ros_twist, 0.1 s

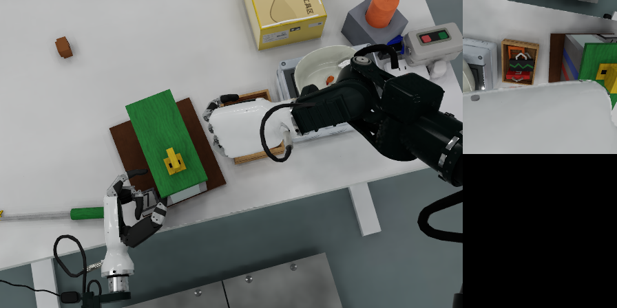R 455 -100 231, 17 3 -98, -14 99 0, 34, tips -27 122 160, -32 178 178, -33 125 126, -53 131 115, -72 137 105. L 422 55 149, 44 -85 27, 89 46 1, 44, tips 29 111 194, 30 190 204, 39 130 153, 60 135 147, 81 139 140. Camera 155 -14 1118, 28 -7 -96, -25 -97 0

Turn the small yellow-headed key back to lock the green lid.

right_twist: {linear: {x: 0.000, y: 0.000, z: 0.000}, angular: {x: 0.00, y: 0.00, z: 0.00}}
right_gripper: {position: 0.039}
right_thumb: {thumb_x: 0.000, thumb_y: 0.000, thumb_z: 0.000}
right_index: {index_x: 0.000, index_y: 0.000, index_z: 0.000}
right_middle: {middle_x: 0.000, middle_y: 0.000, middle_z: 0.000}
right_ring: {ring_x: 0.000, ring_y: 0.000, ring_z: 0.000}
right_little: {little_x: 0.000, little_y: 0.000, little_z: 0.000}
left_twist: {linear: {x: -0.010, y: 0.005, z: -0.003}, angular: {x: 0.00, y: 0.00, z: 0.00}}
left_gripper: {position: 0.042}
left_thumb: {thumb_x: 0.000, thumb_y: 0.000, thumb_z: 0.000}
left_index: {index_x: 0.000, index_y: 0.000, index_z: 0.000}
left_middle: {middle_x: 0.000, middle_y: 0.000, middle_z: 0.000}
left_ring: {ring_x: 0.000, ring_y: 0.000, ring_z: 0.000}
left_little: {little_x: 0.000, little_y: 0.000, little_z: 0.000}
